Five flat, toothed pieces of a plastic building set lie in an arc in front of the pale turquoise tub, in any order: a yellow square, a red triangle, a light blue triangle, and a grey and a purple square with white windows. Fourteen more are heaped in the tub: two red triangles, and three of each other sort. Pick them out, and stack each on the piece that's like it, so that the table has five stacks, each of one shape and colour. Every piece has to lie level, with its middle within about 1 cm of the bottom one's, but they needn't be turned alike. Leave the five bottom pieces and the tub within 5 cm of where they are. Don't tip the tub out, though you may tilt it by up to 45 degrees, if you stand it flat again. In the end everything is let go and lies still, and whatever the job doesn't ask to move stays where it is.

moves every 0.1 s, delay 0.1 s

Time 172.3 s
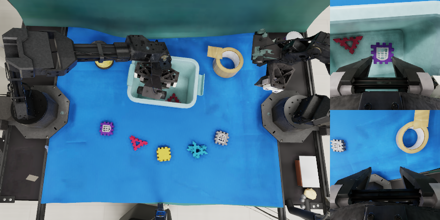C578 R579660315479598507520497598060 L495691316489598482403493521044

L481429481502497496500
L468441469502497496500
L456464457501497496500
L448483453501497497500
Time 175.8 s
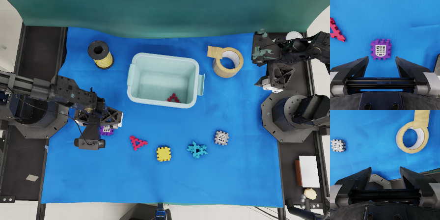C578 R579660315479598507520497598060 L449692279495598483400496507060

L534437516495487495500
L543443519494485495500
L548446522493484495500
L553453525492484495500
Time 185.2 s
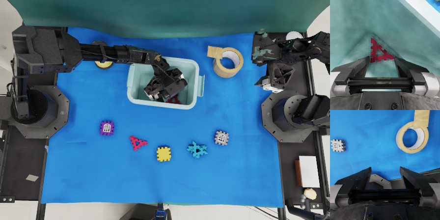C578 R579660315479598507520497598060 L511703306531584456417501444054

L500501499500500501488
L500501499500500500488
L500502499500500500494
L500501499500500501494
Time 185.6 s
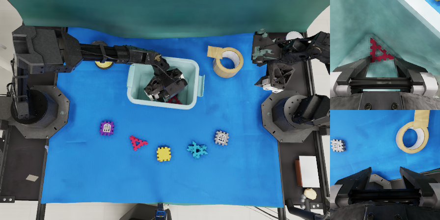C578 R579660315479598507520497598060 L511703306531584456417501444052

L500501499500500501494
L500501499500501500504
hold
hold
L500502499
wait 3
L500502498
L500490499
L500478499
L500455499
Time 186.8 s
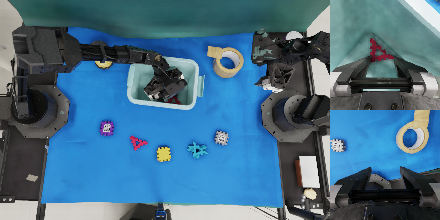C578 R579660315479598507520497598060 L510703306529585456417500445052

L504431501
L506415503502492500500
L505412504504485504500
L500418496505476508500
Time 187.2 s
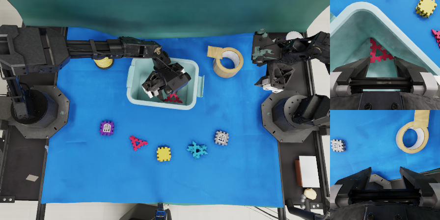C578 R579660315479598507520497598060 L509686305527586457420495440052

L495425488507469511500
L488443477508465510500
L484457470508464509500
L481477468508463507500
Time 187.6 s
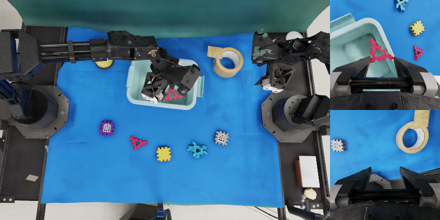C578 R579660315479598507520497598060 L506666298524593473451488413052

L479492468508462507500
L479504470509461504500
L481508472509461502500
L482512474509462500500
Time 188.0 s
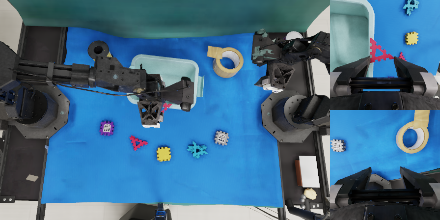C578 R579660315479598507520497598060 L498666286521598494500494400052

L483514476510462499500
L484517476510462496500
L484521477510462495500
L484526477511462494500
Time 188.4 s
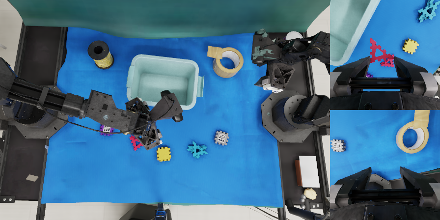C578 R579660315479598507520497598060 L491673275518597515549504413052

L484530477511462493500
L483535476512463491500
L482539475512464489500
L485539480511471490500
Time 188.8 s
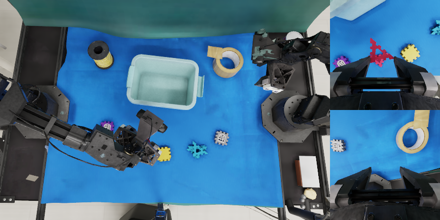C578 R579660315479598507520497598060 L485685265515593534585506448052

L488536484509478491500
L494529494507487495500
L499523501505493497500
L502514504502497498500
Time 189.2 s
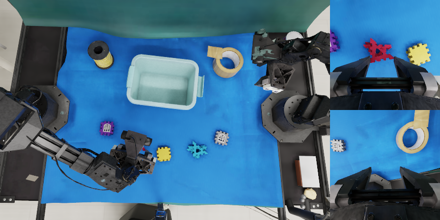C578 R579660315479598507520497598060 L480698258512588546596502471052

L504508504
L503502504
L502499505
L502498505
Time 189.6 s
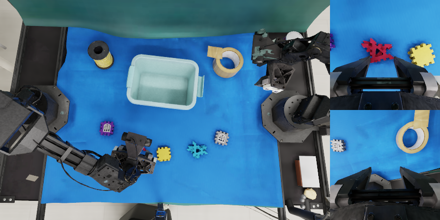C578 R579660315479598507520497598060 L481701258512588547596501472052

L502498506
L501498504
L501498503
L501499503
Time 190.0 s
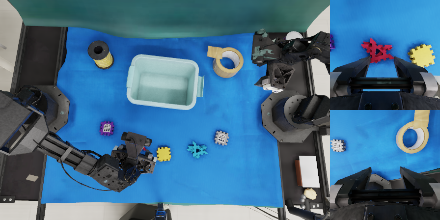C578 R579660315479598507520497598060 L481701258513587547596501472052

L501499502
L501498501
hold
hold
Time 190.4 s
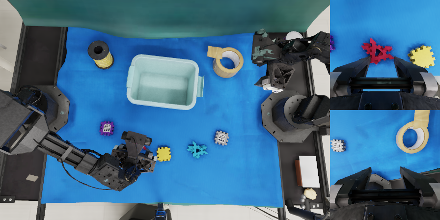C578 R579660315479598507520497598060 L481701259512587548596501473052

hold
L500499500500500500514
L500498500500500500509
L501497500500500500507
L501497500
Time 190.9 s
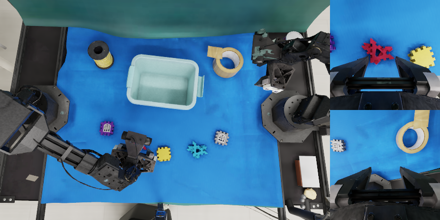C578 R579660315479598507520497598060 L481701259512587548596501473060

L499489502499501500500
L497481504499503501500
L484471519497509504500
L472466533496515507500
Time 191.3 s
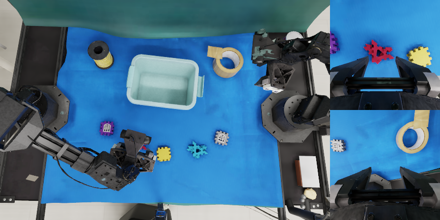C578 R579660315479598507520497598060 L480696260513588547595502470060

L465465543494520508500
L462469546494523508500
L460473547493527508500
L460476547493529509500
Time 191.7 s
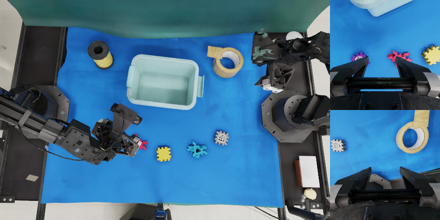C578 R579660315479598507520497598060 L468683275515592537584508446060

L459477547493530508500
L459479546493530507500
L459480546493529506500
L460481545493528505500
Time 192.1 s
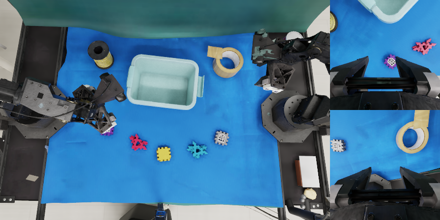C578 R579660315479598507520497598060 L453673292519596522555509417060

L460481546493525504500
L460481546493523503500
L466485539494517502500
L472489531495512501500
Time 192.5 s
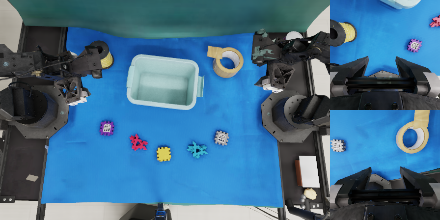C578 R579660315479598507520497598060 L439664310520597510524505403060

L485492520496508500500
L493494514497504500500
L501496507498502500500
L505497504
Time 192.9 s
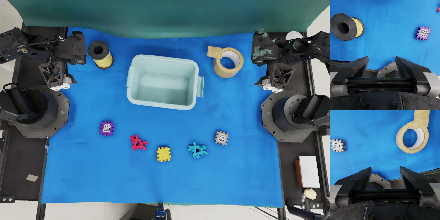C578 R579660315479598507520497598060 L431662317520598505515502401060

L507498502
L508498503
L508498502
L508499502
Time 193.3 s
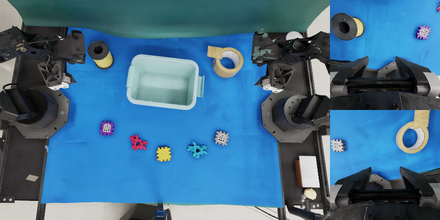C578 R579660315479598507520497598060 L431662317520598505515502401060

L506500502
L504500502
L502499501
hold
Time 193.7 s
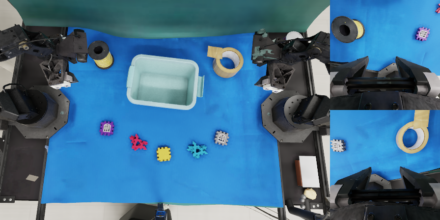C578 R579660315479598507520497598060 L432661317520598504514501401060

hold
hold
hold
hold
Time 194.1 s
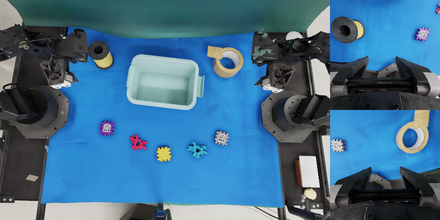C578 R579660315479598507520497598060 L432661317520598504514501401060

hold
hold
hold
hold
